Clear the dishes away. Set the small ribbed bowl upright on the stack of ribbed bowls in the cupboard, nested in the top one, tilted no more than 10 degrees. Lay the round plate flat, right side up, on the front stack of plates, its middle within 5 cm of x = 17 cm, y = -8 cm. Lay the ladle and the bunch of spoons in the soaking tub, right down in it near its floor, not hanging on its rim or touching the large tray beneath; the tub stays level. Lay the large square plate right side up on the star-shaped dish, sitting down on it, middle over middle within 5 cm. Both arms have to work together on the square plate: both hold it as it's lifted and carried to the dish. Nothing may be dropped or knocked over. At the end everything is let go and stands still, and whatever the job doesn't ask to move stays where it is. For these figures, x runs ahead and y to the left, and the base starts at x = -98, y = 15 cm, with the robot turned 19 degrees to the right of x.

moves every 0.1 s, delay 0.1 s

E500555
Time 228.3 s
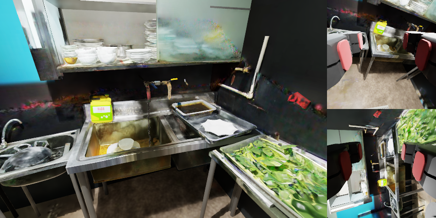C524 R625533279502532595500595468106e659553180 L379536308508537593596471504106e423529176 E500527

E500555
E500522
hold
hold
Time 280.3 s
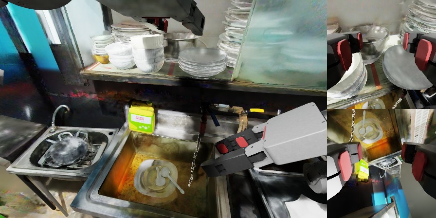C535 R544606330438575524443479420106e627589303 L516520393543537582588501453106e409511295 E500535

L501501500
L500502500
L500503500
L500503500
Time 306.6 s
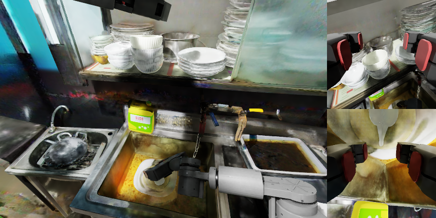C535 R488700382468581549416500445071e584601297 L489502370551521584579528445106e375512290 E500535

R500513500500500500486
R499515499500500500519
R499514499
R500510500500500500507
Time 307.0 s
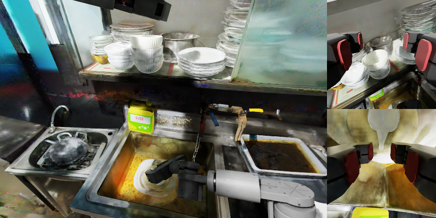C535 R488705382467581549417500445059e583602295 L489502370551521584579528445106e375512290 E500535

R500510500500500500488
R500512500
R500510499500500500509
R499507499500500500491
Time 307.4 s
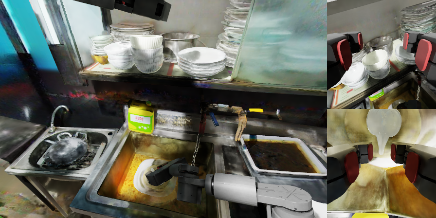C535 R488710382468581549416500445035e581604293 L489502370551521584579528445106e375512290 E500535

R499505500500500500505
R500504500500500500493
R500503500500500500487
R500503500500500500493
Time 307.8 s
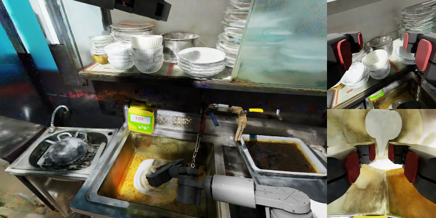C535 R488711382468581549416500445036e581604293 L489502370551521584579528445106e375512290 E500535

R500502500500500500488
R500501500500500500477
R500501500500500500486
hold
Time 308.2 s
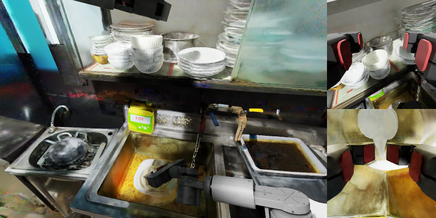C535 R488712382468581549416500445006e580604292 L489502370551521584579528445106e375512290 E500535

hold
hold
hold
R499480497
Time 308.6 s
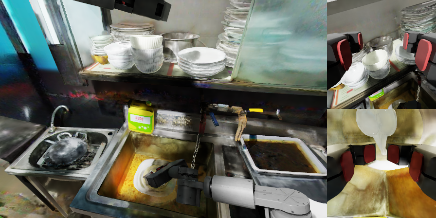C535 R488712382467581549417500445003e581604293 L489502370551521584579528445106e375512290 E500535

R498459495
R502451492501502500497e518487515
R505453487502503500497
R507455484502503499497
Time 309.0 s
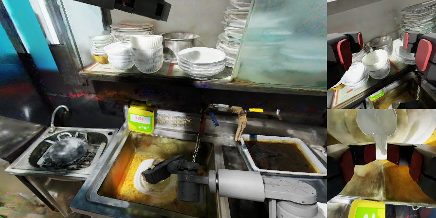C535 R486694377467580550416500446003e586600297 L489502370551521584579528445106e375512290 E500535

R509455483502503499497
R507454483503503499497
R507455482503503499497e499500500
R507455482502503499497e495501498
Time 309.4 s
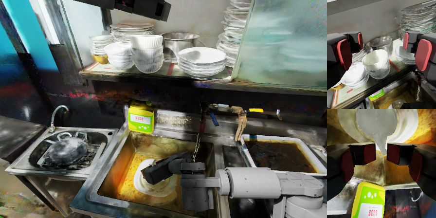C535 R491675370472579555413503450003e588597300 L489502370551521584579528445106e375512290 E500535

R506455482502503500497
R505455481502503500497
R507455482502503499497
R506455481502503499497
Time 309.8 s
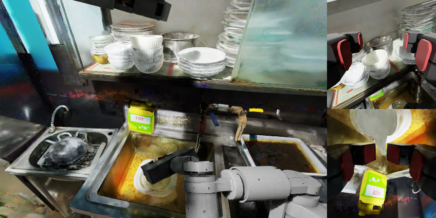C535 R493659363474578557411504454003e586596300 L489502370551521584579528445106e375512290 E500535

R506455481502503500497e479494497
R503473489e486501495
R501493497
hold
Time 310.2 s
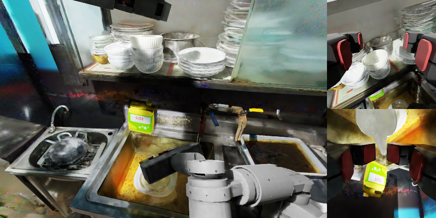C535 R493645356475576560410505456003e580593300 L489502370551521584579528445106e375512290 E500535

hold
hold
R502501499e501500500
R509505496497500499497e505502501
R519509493492499499497e511504502
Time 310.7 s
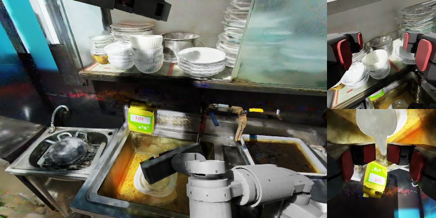C535 R494645356476577559410505456003e581593300 L489502370551521584579528445106e375512290 E500535

R527512488489499500497e519507502
R533514483487498500497e524509502
R537513477485496501497e528511501
R540508474484495502497e532512499
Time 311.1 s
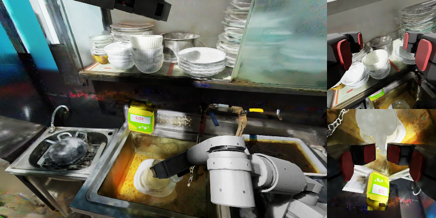C535 R508651349474587542412496453003e590597300 L489502370551521584579528445106e375512290 E500535

R541503471485494504497e535513498
R542497468486492506497e538514495
R543492467488490507497e540514492
R542486468491488508497e540513490
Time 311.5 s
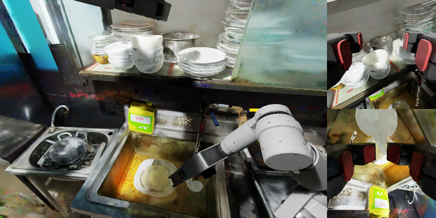C535 R526650336463591520419480445003e605602298 L489502370551521584579528445106e375512290 E500535

R542482470495488509497e539513487
R543480472498488510497e538513485
R542479473501488509497e536511484
R541480475504489508497e533509484
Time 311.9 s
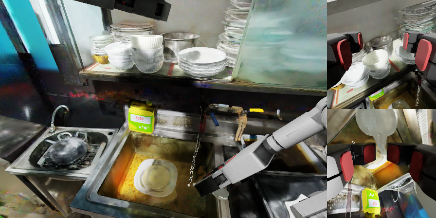C535 R543642324449586509434468432003e620607293 L489502370551521584579528445106e375512290 E500535

R538482478506490507497e529508484
R535485481507491505497e525506485
R530487484507492504497e521504487
R525490487507493502497e517503489
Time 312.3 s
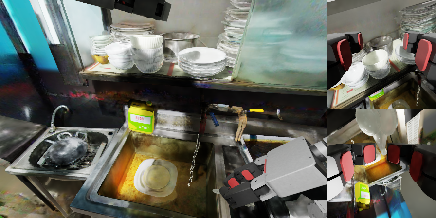C535 R558635316441580510447470421003e631610287 L489502370551521584579528445106e375512290 E500535

R519493491505495501497e512502492
R511496495503498501497e507502495
R504499498e503502497
hold
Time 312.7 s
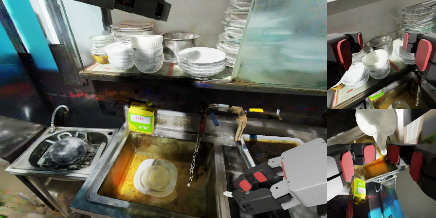C535 R563633314440579511450473417003e635611284 L489502370551521584579528445106e375512290 E500535

hold
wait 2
R501499504e501500500
R505498516501504501497e503500498
R512498532503510502497e506502494
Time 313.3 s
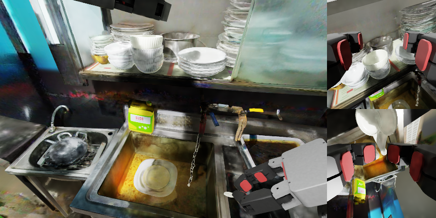C535 R564633316440579513449474418003e636611283 L489502370551521584579528445106e375512290 E500535

R522498548504514502497e508502492
R535499559505517501497e511501492
R549501567506519499497e512500490
R564503570507521497497e514500489
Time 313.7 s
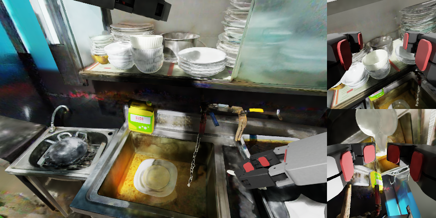C535 R577633340444576532432479430003e640612280 L489502370551521584579528445106e375512290 E500535

R579505568507522494497e514500488
R591507561507522492497e514500487
R599508552507521490497e513501486
R601508539506520489497e512501487
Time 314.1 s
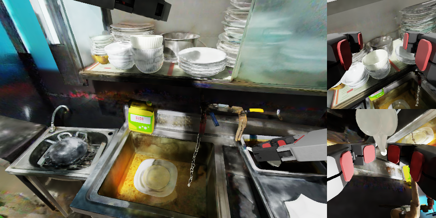C535 R613635365465576555412494453003e645611275 L489502370551521584579528445106e375512290 E500535

R595506527504517489497e510500489
R583505517503514489497e509499491
R564503510502510491497e506500493
R539501504501506495497e504500496
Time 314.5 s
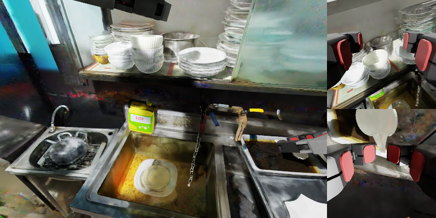C535 R648638374489577563404509472003e649611272 L489502370551521584579528445106e375512290 E500535

R514500501500502498497e502500498
R503500500
hold
hold
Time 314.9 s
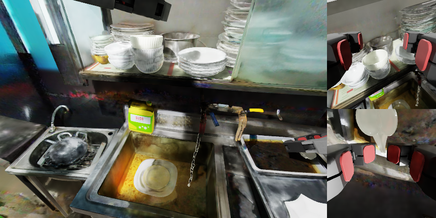C535 R651638374492577563404511474003e650611270 L489502370551521584579528445106e375512290 E500535

hold
R500506501
R500512501
R500515500
R500515500
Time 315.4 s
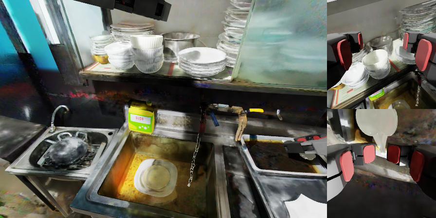C535 R652640374492577563404511474003e649613269 L489502370551521584579528445106e375512290 E500535

R500514501
R500514501501501500497
R500511501
R500512501
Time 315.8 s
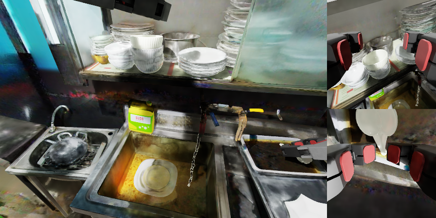C535 R652647374492577564404511475003e647617265 L489502370551521584579528445106e375512290 E500535

R500514500
R500514501
R500515501
R500514501
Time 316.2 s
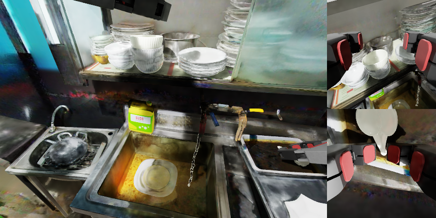C535 R652652375492576564404511475003e646619262 L489502370551521584579528445106e375512290 E500535

R500514500
R500512500
R500503498500500500521
R501495495500500500521
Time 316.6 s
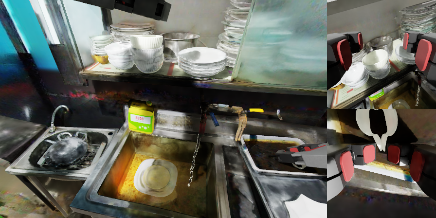C535 R652657375492577564404511475005e644621260 L489502370551521584579528445106e375512290 E500535

R501488495500500500531
R501484496500500500513
R501471492500500500533
R501460487500500500530
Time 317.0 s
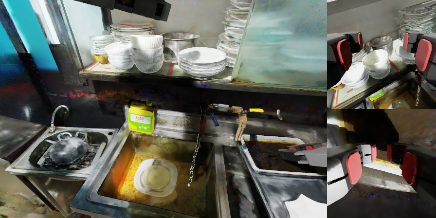C535 R652651373492576564404511475053e646619261 L489502370551521584579528445106e375512290 E500535

R497456477500500500540
R492459467500500500533
R487462461500500500513
R484463460
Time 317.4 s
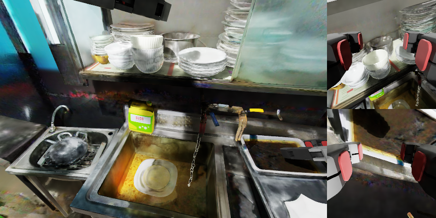C535 R649634362492576564404511475106e651613267 L489502370551521584579528445106e375512290 E500535

R491479477
R499494494e507495497
Re506498494
hold
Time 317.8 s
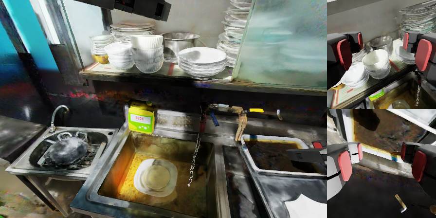C535 R646626354492576564404511475106e654608269 L489502370551521584579528445106e375512290 E500535

hold
hold
R487503501499499503500e496502503
R452512504497496510500e483509511
R408520503495491518500e466517520
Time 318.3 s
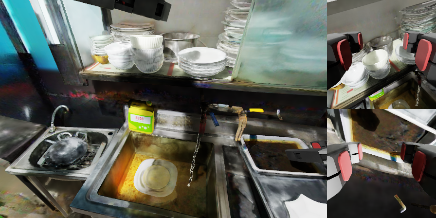C535 R642627354489577563404507474106e652609270 L489502370551521583579528445106e375512290 E500535

R372520496492487524500e449521526
R350513483488485528500e438520528
R343502468486483528500e431517525
R352491455486482525500e429513519
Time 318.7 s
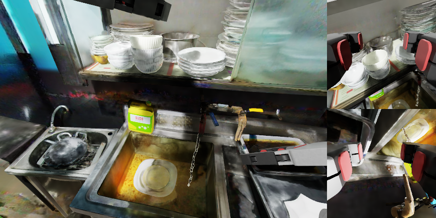C535 R588634351451574547414470459106e632617279 L489502370551521584579528445106e375512290 E500535

R374484449487483521500e435508512
R406482454489487516500e449504506
R444487469493492509500e468501503
R479495487497496503500e488499502
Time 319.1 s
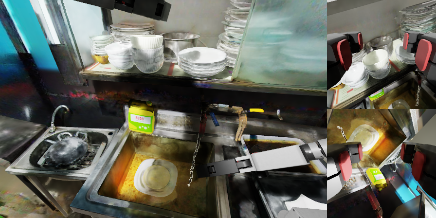C535 R541628332425562522436441450106e608620284 L489502370551521584579528445106e375512290 E500535

R496499497
hold
hold
hold
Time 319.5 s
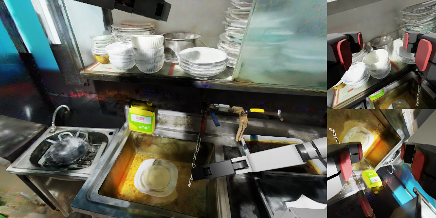C535 R538627330424562520438439450106e605620285 L489502370551521584579528445106e375512290 E500535

R499500500e500500500
R496501500e500499501
R491502501499499498500e499498502
R485504502498498497500e498495505
R480505502498497496500e497494506
R477508502498497495500e496493507
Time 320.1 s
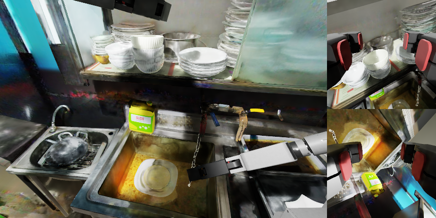C535 R533629331426565516437441450106e605618286 L489502370551521584579528445106e375512290 E500535

R474511502498497494500e495492507
R471514502498497493500e494491508
R470518503499497491500e493490509
R469522504499497490500e491488510
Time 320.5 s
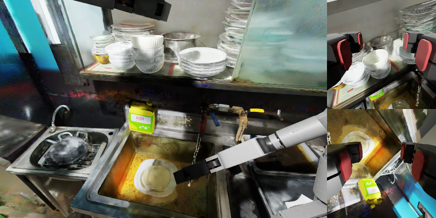C535 R523634331432572512434445449106e603615289 L489502370551521584579528445106e375512290 E500535

R469527504500498489500e490488509
R471531506501498488500e489488509
R473536507503498487500e488487509
R477539510504499486500e487486509
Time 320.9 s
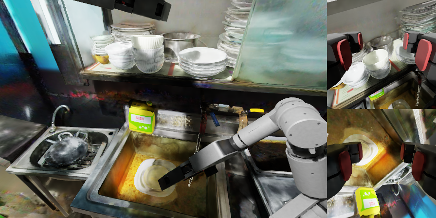C535 R511646333444583510427457446106e599610293 L489502370551521584579528445106e375512290 E500535

R481542513506499485500e486486508
R485543517508499485500e485486508
R490544520509499485500e485486506
R495543524511499485500e484487506
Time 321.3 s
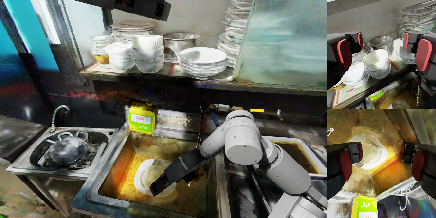C535 R504667340466592519421482442106e592604297 L489502370551521584579528445106e375512290 E500535

R499540529513498485500e484487504
R502536533514498486500e483488504
R505532536515497486500e484489503
R508527539515496487500e484489502
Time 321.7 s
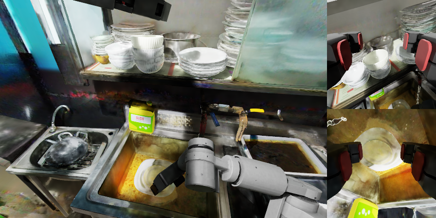C535 R504681352483593534421507439106e586599298 L489502370551521584579528445106e375512290 E500535

R508520541515496488500e485491501
R509515542516495488500e485491500
R508510541516494489500e486492500
R506505539514494490500e488494499
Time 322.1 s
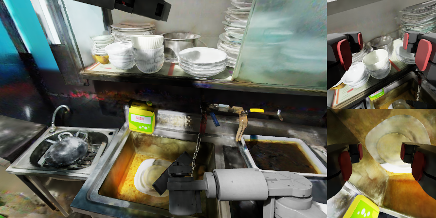C535 R509689371497583556430538439106e579595298 L489502370551521584579528445106e375512290 E500535

R505501537513494491500e488495498
R503498533512494492500e490496499
R503496529511495493500e492496499
R501495524509495495500e493497499
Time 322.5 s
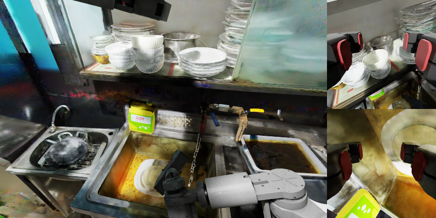C535 R511689385502572569441556443106e575593298 L489502370551521584579528445106e375512290 E500535

R500496519507496496500e496498500
R500497514505497497500e495498499
R500498508503498498500e497499499
R500499503e498500499
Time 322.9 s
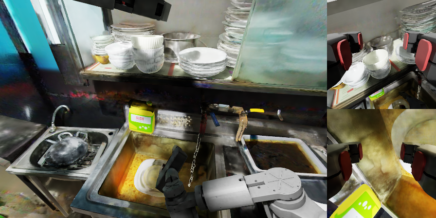C535 R511688391501567574446563444106e573592298 L489502370551521584579528445106e375512290 E500535

hold
hold
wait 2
L499522498495500499500e499505504
L495575489482499498500e496519513
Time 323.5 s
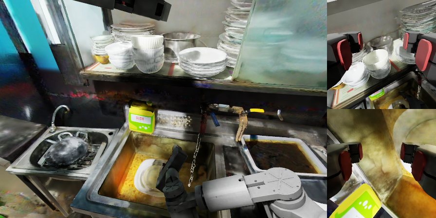C535 R511687391501566575446564445106e573592298 L489504370551522583579527445106e374514291 E500535

L487629474469498498500e493533521
L477652459463496499500e490542522
L471634453467495501500e491541518
L477587464479496502500e494529511
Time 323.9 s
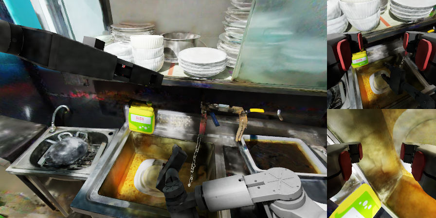C535 R511687391501566575446564445106e573592298 L481561354548558566582498443106e371526298 E500535

L490536484491498501500e497513504
L498507497
hold
hold
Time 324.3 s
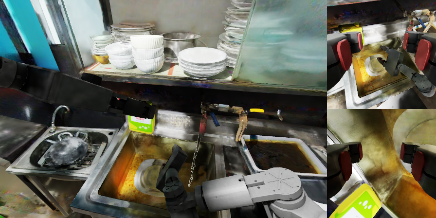C535 R511687391501566575446564445106e573592298 L478570350546564562583494444106e371532300 E500535

hold
L501504504499499498500e500504501
L503518515494494495500e500513505
L506539529487488490500e504524510
L506561540482482487500e504536513
L504582545480478486500e506546513
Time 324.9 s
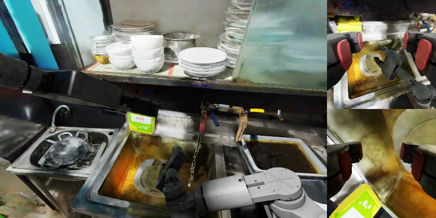C535 R511687391501566575446564445106e573592298 L480581359545566560588479457106e371539303 E500535

L501603543479476487500e507554511
L497620535479476489500e507558507
L494630521480477491500e507560502
L492632505482479493500e506559497
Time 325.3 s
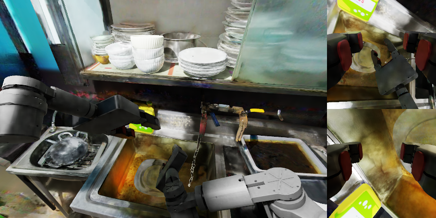C535 R511687391501566575446564445106e573592298 L479631377537577552589455504106e374563306 E500535

L491624490485482495500e506554493
L492607480488486497500e505546491
L495580478491491498500e504535491
L497548484494496499500e503521494
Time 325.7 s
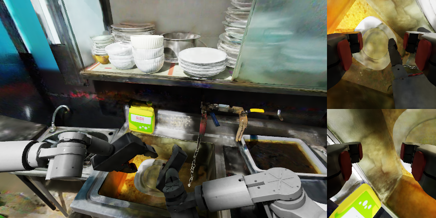C535 R511687391501566575446564445106e573592298 L476676369530585544583454532106e376581304 E500535

L499518493e501508497
L500503499
hold
hold
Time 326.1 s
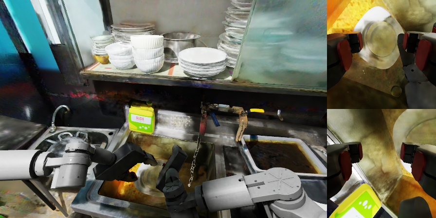C535 R511687391501566575446564445106e573592298 L475681368530585542582454534106e376585303 E500535

hold
R501505502
R502511503
R503514503
R503514502e501519489
R503514502e501520488
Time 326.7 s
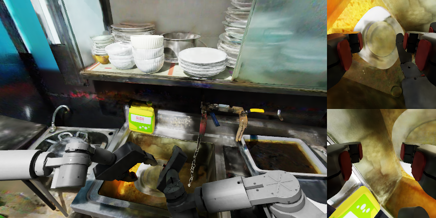C535 R511692393501566575446564445106e573595296 L475681368530585542582454534106e376585303 E500535

R504515501
R502509501
R500509501
R500512500
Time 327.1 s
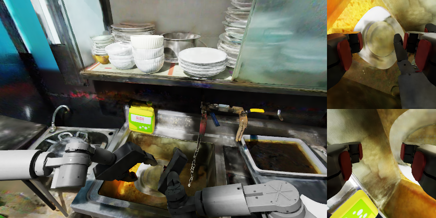C535 R513696394501566575446564445106e573600293 L475681368530585542582454534106e376585303 E500535

R500512499e495509490
R496509497e495508491
R493508495
R493506495499499500500
